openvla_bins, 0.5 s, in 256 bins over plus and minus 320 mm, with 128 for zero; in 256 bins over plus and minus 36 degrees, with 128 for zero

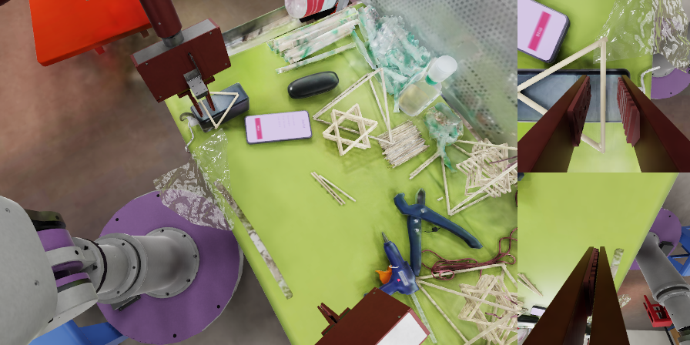R 119 247 514, -17 5 98, -77 61 -16, 0. L -119 -144 640, 19 55 81, -86 49 -14, 22. Camera 655, 0 -26 -97

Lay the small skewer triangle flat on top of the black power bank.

128 128 128 128 128 128 0 124 116 109 128 128 128 61
